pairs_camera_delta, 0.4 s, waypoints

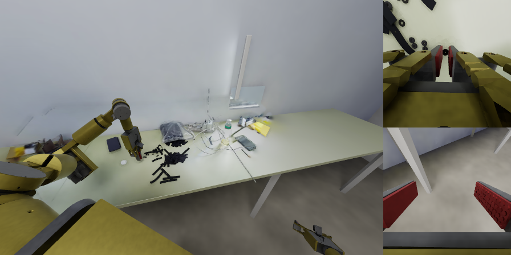R 620 538 711, 32 18 93, 91 20 -36, 83. L -318 182 790, 2 82 57, -24 56 -80, 9. Base. Head 24 34. Camera 636, 0 -83 -56

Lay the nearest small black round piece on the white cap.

R: position x=+0 y=+0 z=+0 | L: position x=-84 y=+2 z=+2 rotation rx=+0.0 ry=-0.8 rz=+0.6 grip=-4 | base forward=+0 left=+0 turn_left=+0.0
